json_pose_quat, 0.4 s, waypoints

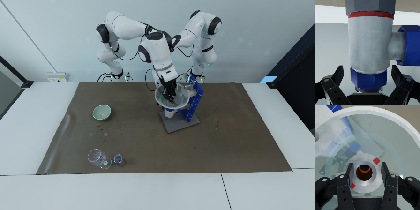R 578 75 309, 17 32 -93, 90 -44 2, 50. L 575 69 200, 96 24 -14, -24 97 0, 88. Camera 1044 -33 878, -59 3 -81, 2 100 2
{"right": {"position": [0.578, 0.075, 0.309], "rotation": [0.090, -0.834, -0.521, -0.160], "gripper": 0.050}, "left": {"position": [0.575, 0.069, 0.200], "rotation": [0.652, -0.091, 0.749, 0.081], "gripper": 0.088}}

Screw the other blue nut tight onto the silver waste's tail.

{"right": {"position": [0.571, 0.071, 0.283], "rotation": [0.089, -0.836, -0.521, -0.147]}, "left": {"position": [0.576, 0.073, 0.205], "rotation": [0.653, -0.087, 0.749, 0.074]}}
